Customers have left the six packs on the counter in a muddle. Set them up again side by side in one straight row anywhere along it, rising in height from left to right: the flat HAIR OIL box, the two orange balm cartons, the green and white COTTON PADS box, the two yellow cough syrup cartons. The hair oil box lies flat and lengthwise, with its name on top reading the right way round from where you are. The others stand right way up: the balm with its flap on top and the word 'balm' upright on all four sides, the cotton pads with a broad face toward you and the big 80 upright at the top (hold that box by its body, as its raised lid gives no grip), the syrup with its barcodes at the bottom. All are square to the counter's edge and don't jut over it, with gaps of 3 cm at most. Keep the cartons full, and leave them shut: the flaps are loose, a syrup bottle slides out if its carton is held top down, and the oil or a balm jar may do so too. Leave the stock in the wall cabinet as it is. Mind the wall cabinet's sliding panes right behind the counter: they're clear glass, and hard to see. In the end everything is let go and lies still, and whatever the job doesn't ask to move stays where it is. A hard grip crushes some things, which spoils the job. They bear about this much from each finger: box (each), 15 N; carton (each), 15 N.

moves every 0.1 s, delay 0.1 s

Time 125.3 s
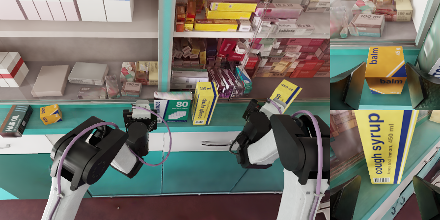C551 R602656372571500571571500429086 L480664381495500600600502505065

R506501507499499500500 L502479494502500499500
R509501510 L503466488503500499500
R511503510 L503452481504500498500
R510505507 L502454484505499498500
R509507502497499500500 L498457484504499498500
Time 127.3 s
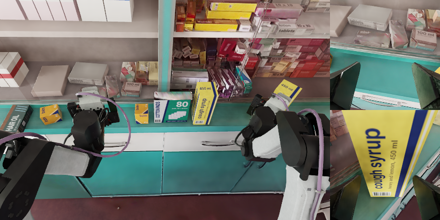C551 R608656379570501572572500430086 L442645370481507598598499519086

R507500509 L470503490498498499500
R506501508 L474504490498498498500
R505500508 L475505490498499498500
R505500509 L467509489497498499500
R504499507 L473508490
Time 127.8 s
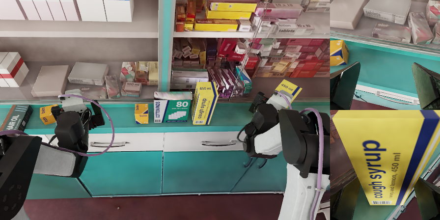C551 R611656382570501572572500430086 L424650369474513596596499526086

R503499506 L475512491497499499500
R502500505 L475517491496499499500
R503500505 L468523490494498499500
R503500504 L475521491494498500500
R502499503501500500495 L477520492495499500500
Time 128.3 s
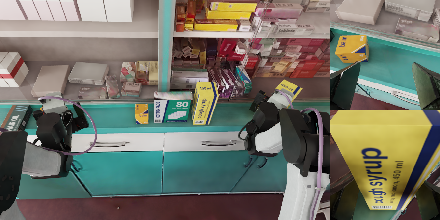C551 R612657383569501572572499431086 L412655367469518593595499531086

R501498502501500500495 L476519493495499500500
R500498502501500500490 L471520493495499500500
R500498502501500500490 L469516494496498501500
R500498502501500500490 L474511498497499501500
R500497502501500500490 L480508500
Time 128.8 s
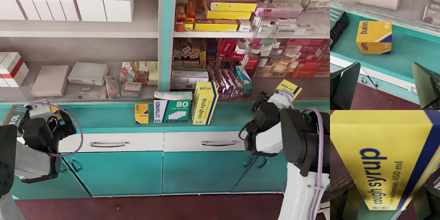C551 R612657383569501572572499431069 L399664364465526590593499536086

R500498502501500500490 L485505501498501502500
R499499502501500500490 L492503501
R498498502501500500490 L498499502
R499499502501500500495 L501498502
R499499501501500500495
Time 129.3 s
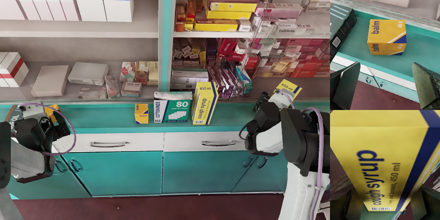C551 R613657383570501572572499430066 L396665364466527590593499536086

R500498500501500500495
R500499500501500500505 L500498501
L500498501
L500498501
L500498501
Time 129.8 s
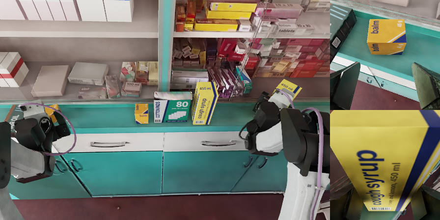C551 R613657384570501572572499430066 L396665364466527590594501535086

L500498501
L500499501
L500498501
L500499501
L500499501
R500496500
R500493500
R500489500
R500486500
R500483500 L500498501
R500480500 L500498501
R500477500 L500498501
R500474500
R500474500
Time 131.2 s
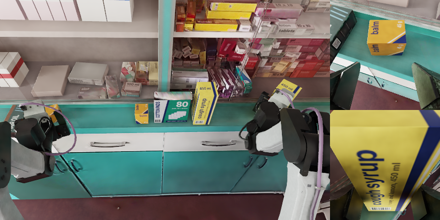C551 R613657384570502572572500430066 L396665364466526590594501535086

R500474500
R500474500
R500474500
R500475500
R501475500504501498500
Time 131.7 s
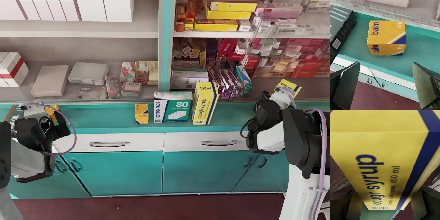C551 R612656383569506572572497431066 L396665364466526590594501535086

R501476501506501498500
R501477501507501498500
R501477502508500499500
R501478502508500499500
R501481502508500500500
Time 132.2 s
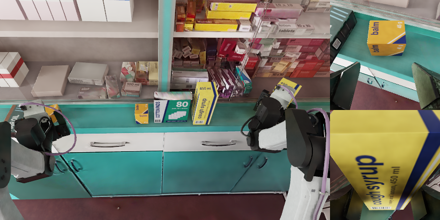C551 R612654383569506572572496431066 L396665364466526590594501535086

R500487502507500500500
R500492502505500500500
R500495501504500500500
R500497501
hold
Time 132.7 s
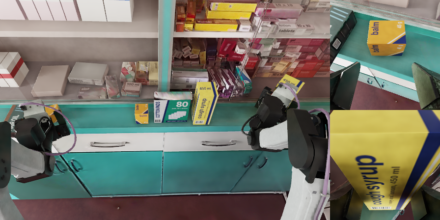C551 R612650384569502572572499431066 L396665364466526590594501535086

hold
R500503500
R500504499
R500504500
R500504499
R500504500
R500503500
R500503500
R492493496500497500500
R485484493501493500500
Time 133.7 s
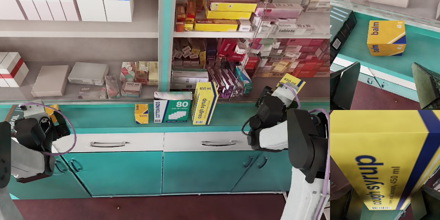C551 R612650384569501572572500431066 L396665364466526590594501535086

R473473488502487500500
R460460488504481500500
R450459493505477500500
R444468497503475499500
R452484500500478499500
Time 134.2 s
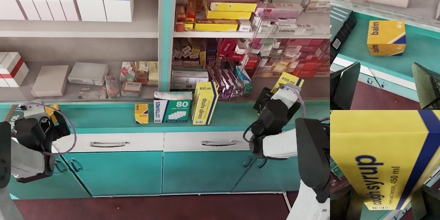C551 R601639378556498583583502444066 L396665364466526590594501535086

R453498501497478499500
R452502501497477499500
R458501501497480499500
R453500503498478500500
R450500504499477500500
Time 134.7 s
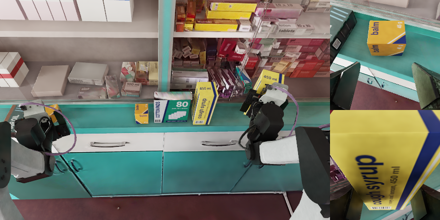C551 R584640378532500595595500468066 L396665364466526590594501535086

R456501503499480500500
R455508503498480500500
R456513505498480500500
R464514504498483500500
R467520506498484500500
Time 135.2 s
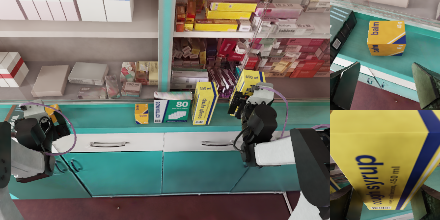C551 R572641380513501599599500487066 L396665364466526590594501535086

R470526507497486500500
R472528508497488500500
R476525507499490500500
R481516507501492500500
R486509508504494500500
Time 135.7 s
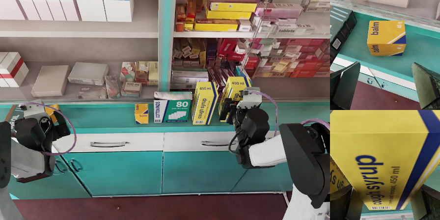C551 R565652380501507600600500499066 L396665364466526590594501535086

R489505508504496501500
R490503508504496501500
R491504507504497501500
R491505507504497500500
R492507507503497500500
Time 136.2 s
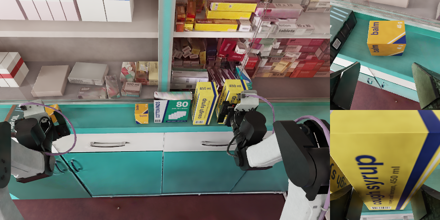C551 R564654380500506600600500500066 L396665364466526590594501535086

R492508506503497500500
R492505506503497501500
R492502506503497501500
R492500506503497500500
R492500506503498500500
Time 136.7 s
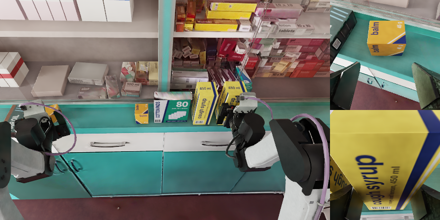C551 R564655381500506600600500500066 L396665364466526590594501535086

R492500506503498500500
R492501506502498500500
R494501506
R496498505
R498497503
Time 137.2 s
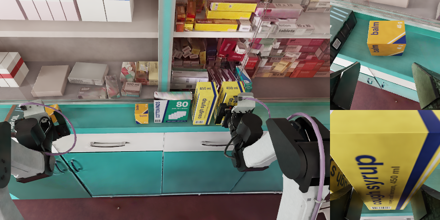C551 R563656382498505600600500502066 L396665364466526590594501535086

R499497501
hold
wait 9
R499503501
R498505502498500500500
R498506502
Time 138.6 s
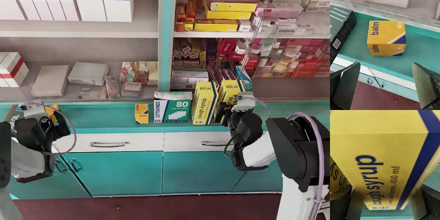C551 R562655382498503600600500502066 L396665364466526590594501535086

R500507501
R501507500
R501506500
R501504500499500500518
R501502500499500500518
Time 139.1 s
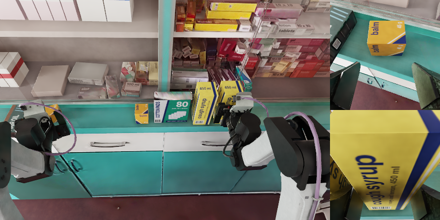C551 R561655383498502600600500502071 L396665364466526590594501535086

R502508498497500500512
R502527492489500499500
R502532492487500499500
R502533492487500499500
R503524486488500499500 L498502506
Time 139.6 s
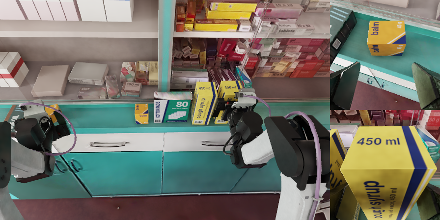C551 R561650384497494600600500503083 L396665364466526590594501535086

R504514480490500499500 L495503512
R505500471493501500500 L492506518
R506483467497501500500 L491512520
R505484474 L494514513
R504488472496500500500 L494517512497501498500
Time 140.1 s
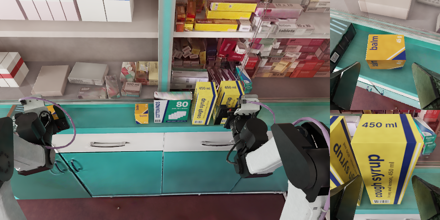C551 R562646374497495600600500503083 L393664372466523591594501535086

R503495467493498500500 L494518514496501498500
R502502470491498500500 L494517512496501498500
R494501472488493502500 L495516509496501498500
R487505472484488503500 L496516506496501498500
R480511465478483503500 L496517505496501498500
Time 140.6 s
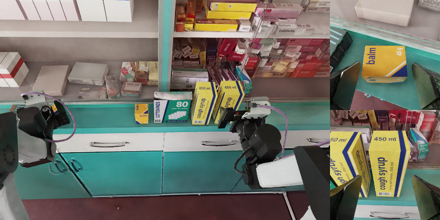C551 R560637364490495599600502510083 L392665378466522591594501535086

R476513462476480504500 L497517503496501498500
R475519461472478504500 L498515500496500498495
R474527459469477503500 L498513498496500498495
R473528458468477503500 L498512498496500498493
R471520458469477504500 L499513497496500499493
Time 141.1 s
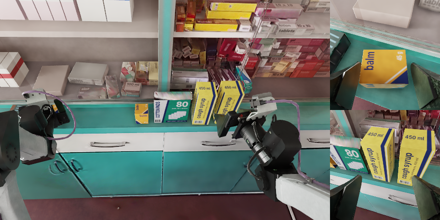C551 R550632352464510593593510535083 L391666379466523591594501535080

R472512457470477505500 L499512497496500499493
R473507455471477505500 L499513497496500499493
R474506453471477505500 L499511497497500499493
R474506450471477505500 L499508498498500499493
R475504448471477504500 L499503499499500499493
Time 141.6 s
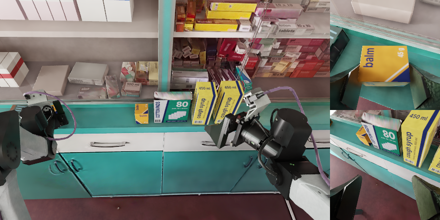C551 R538628338437527572577527558083 L391669378466526590594501535067

R476502448473478504500 L500500500500501500493
R483502457478483503500 L500499500500501500493
R485503459480484502500 L500497500500500500493
R485502461481485502500 L500496500500500500495
R485499464483486502500 L500495500500500500495
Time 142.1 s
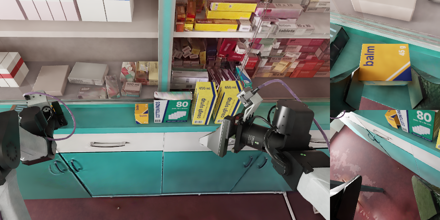C551 R531625328423534554564542565083 L391669379467526591594501534063

R488500467484487502500 L500494500500500500506
R490502470485489501500 L500491500
R492503474486490501500 L500489500
R492503476487491500500 L500487500
R493504478487492500500 L500485499
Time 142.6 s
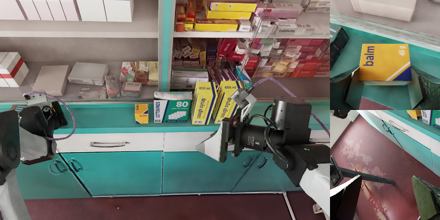C551 R528623322417536543556548568083 L391669379467527590594501534063

R494504479487493500500 L500483499
R494505479487493500500 L500481499
R496505481488494500500 L500480500
R497505484489495500500 L500481500
R498505486490496499500 L500481501
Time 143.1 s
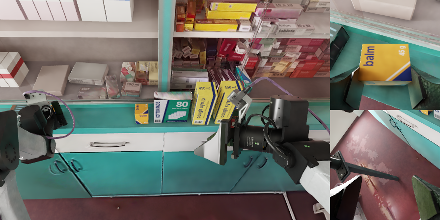C551 R526623319415536538552551568083 L391669378467529590594501534063

R498505488491497499500 L500481501503500501500
R499505488491497499500 L500481501503500501500
R499505489491497499500 L500481501503500501500
R499505489492498499500 L499481502504500501500
R500506490493498499500 L499483502504500502500
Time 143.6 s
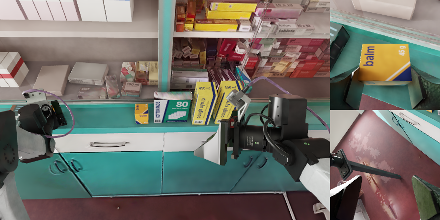C551 R526623319414537535551553568083 L391667378467529590594501534063

R500505491494499499500 L499489502503500501500
R501504494496499500500 L500495501
R500502497
hold
hold
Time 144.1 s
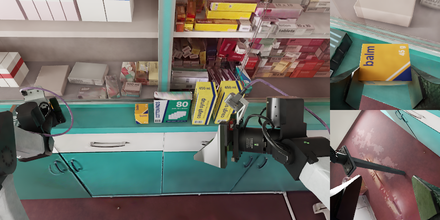C551 R525624316414539532550556566083 L391665378467527590594501534063

hold
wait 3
R497499500496496501500 L509490497503504502500
R493498499493491502500 L519481494505508503500
R489497498490487503500 L531475490506512505500
R487497494488485504500 L538471490508515506500
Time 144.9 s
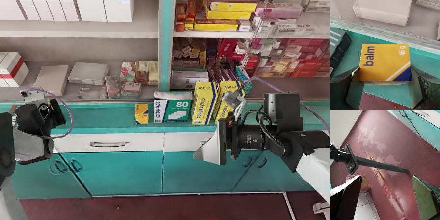C551 R524624318412539525545561565083 L394662375470525592595501531063

R487497490489485505500 L537475492507515506500
R486498488489485505500 L541480491507517506500
R485499488488485505500 L543483489506518506500
R483500488488485505500 L545483486506519507500
R489500489490489504500 L534486493505514506500
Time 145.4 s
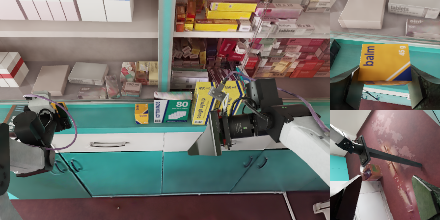C551 R518624318407536503530571564083 L407654369487516598599504513063

R490501489491490503500 L535485493505514506500
R489500490491491503500 L537487490505515506500
R485501492490489503500 L544489484505518506500
R490502491491492503500 L534491489504514505500
R495500491493495502500 L534490489504514505500
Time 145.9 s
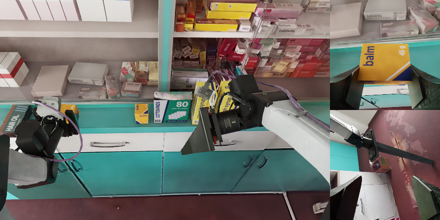C551 R513625318406532489519577561083 L421648363505508600599509494063

R500498491495498501500 L537490487504515505500
R500497492496499501500 L544490483505517506500
R500498494497499501500 L548489482506519506500
R500498494497499501500 L547489481506519507500
R500498495 L546489481506519507500
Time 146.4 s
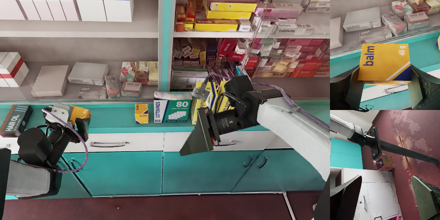C551 R513625317406531488518578560083 L434644357523503597596514477063

R500499496 L546489480506519507500
R500499497 L546491480506519506500
L545493479505518506500
L544494479505518506500
L544494478505518506500
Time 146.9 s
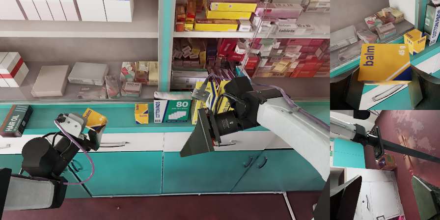C551 R513624316406531486517579558083 L452637347546495588587524456063

L542495478505518506500
L542496477505518506500
L542496477505518506500
L541497477505518506500
L541498477505518506500
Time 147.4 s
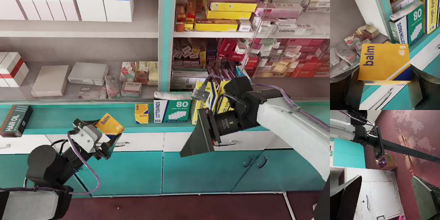C551 R513624316406531486517579558083 L466633339564491576574533442063

L541499476504517506500
L540500477504517506500
L539500476504517506500
L538504477503517506500
L537505478502516506500
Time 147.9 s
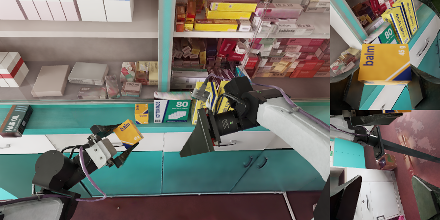C551 R513624316406531486517579558083 L483627328582486556556544430063

L537507478501516506500
L535507480501515507500
L532509484500513507500
L526509489499510506500
L522508493499508505500
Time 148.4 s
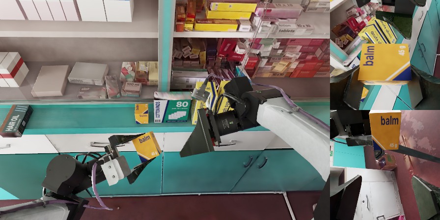C551 R513624316406531486517579558083 L494626319591487540541550424063

L518509496498507505500
L516509497498506505500
L514510498497505504500
L514511498497505504500
L513511499496504504500
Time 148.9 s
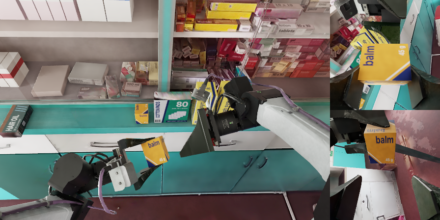C551 R513624316406531486517579558083 L499626316594488533534553423063

L513511500496504504500
L513513500496504505500
L511513501496503505500
L508514503495502504500
L506514504495501504500
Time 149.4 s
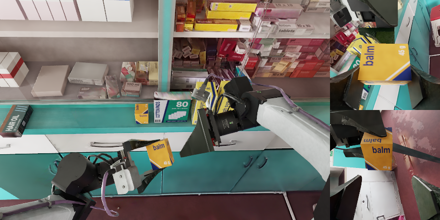C551 R513624316406531486517579558083 L501625314595488529530555422063

L505513504495501504500
L505513504495501504500
L505513505495501503500
L504512504495500503500
L503511502496500502500
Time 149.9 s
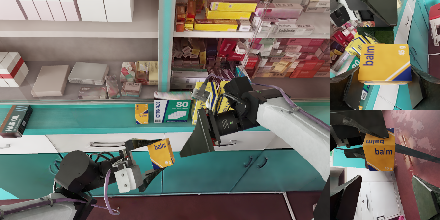C551 R513624316406531486517579558083 L502628315595491528529554421063

L501505500
L500502501
hold
hold
hold
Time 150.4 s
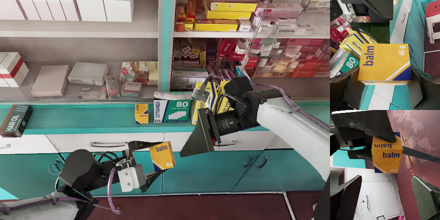C551 R513624316406531486517579558083 L503629315596493528527552419063

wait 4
L500498500
L500498500
R495502499
R491505497 L500498501
R487506497499501500500
R486506499
R490503504
